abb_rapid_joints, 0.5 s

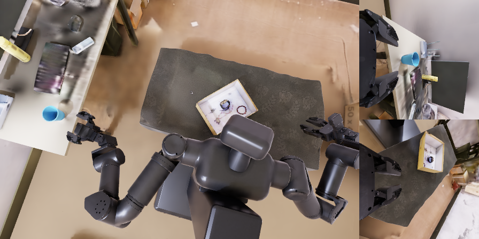R joints 28 -42 -38 -121 3 38 81, 325 -435 261, 35 44 -83, 78 -63 0, 34. L joints 95 21 53 -129 85 -27 45, -10 761 382, 15 94 -31, 99 -16 -1, 82. Camera -11 201 1403, 15 4 -99, 26 -97 0
T_ROB_R: MoveAbsJ [28.1,-42.3,-38.3,-120.9,3.0,37.8,81.1], vmax, fine, tool0;
T_ROB_R: g_MoveTo 33.7;
T_ROB_L: MoveAbsJ [94.6,20.8,52.6,-128.6,85.3,-26.7,44.6], vmax, fine, tool0;
T_ROB_L: g_MoveTo 82.4;

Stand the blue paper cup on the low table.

T_ROB_R: g_MoveTo 34.5;
T_ROB_L: MoveAbsJ [92.9,23.4,53.2,-124.7,86.9,-26.0,43.3], vmax, fine, tool0;
